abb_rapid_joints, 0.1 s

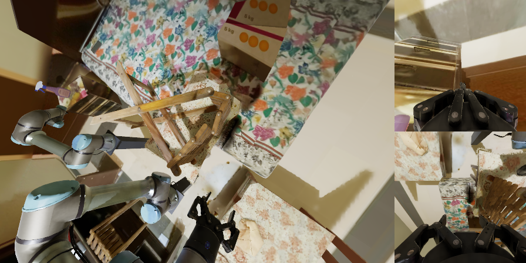R joints 23 -114 104 -92 -64 -62, 372 -584 1004, 47 2 -88, 2 100 3, 87. L joints 187 -18 61 -165 -103 20, -180 1247 462, 15 53 -83, -96 28 0, 0. Camera 555 -513 1458, -6 28 -96, 54 -80 -27
T_ROB_R: MoveAbsJ [23.0,-113.8,104.3,-92.2,-64.0,-61.7], vmax, fine, tool0;
T_ROB_R: g_MoveTo 87.3;
T_ROB_L: MoveAbsJ [186.6,-17.8,60.6,-164.7,-103.1,20.1], vmax, fine, tool0;
T_ROB_L: g_MoveTo 0.0;

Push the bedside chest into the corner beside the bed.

T_ROB_R: g_MoveTo 87.4;
T_ROB_L: MoveAbsJ [186.7,-18.9,63.0,-166.2,-103.0,19.8], vmax, fine, tool0;
